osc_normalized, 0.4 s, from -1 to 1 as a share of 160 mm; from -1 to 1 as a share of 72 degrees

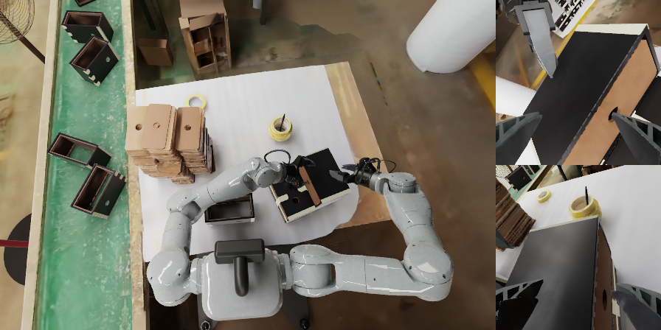R 361 -411 225, 52 56 -64, 38 -83 -41, 76. L 351 -285 232, 9 -82 -57, -67 37 -64, 76. Camera 46 -18 1278, 32 -2 -95, -5 -100 0

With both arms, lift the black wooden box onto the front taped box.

[-0.049, 0.123, -0.014, 0.000, 0.000, 0.000, -0.93, 0.023, -0.090, -0.006, 0.000, 0.000, 0.000, -0.96]
